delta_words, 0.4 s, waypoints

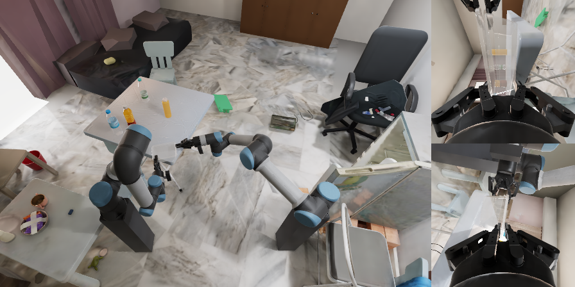R -255 1238 955, -98 14 -16, -10 -97 -24, 10. L -398 1283 871, -20 0 98, 0 100 0, 53. Camera 2066, 0 79 62, 100 0 0

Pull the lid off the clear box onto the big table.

R left 1 up 7 near 4 tipaway 2 ccw 1 close 10 L up 7 tipaway 0 open 30
